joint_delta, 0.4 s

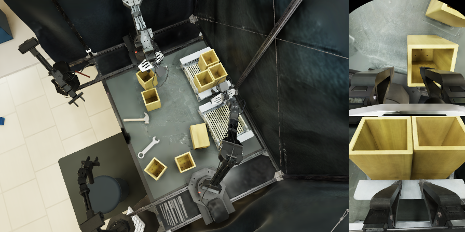R joints -42 27 7 79 35 -105, 289 38 100, -1 84 -54, 100 3 2, 30. L joints -7 -31 41 2 80 -20, -12 281 169, 0 -2 -100, -97 -26 0, 39. Camera -143 -323 1426, 10 22 -97, 91 -41 0

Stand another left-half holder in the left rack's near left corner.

R505507502488502509499 L473492515500502474501
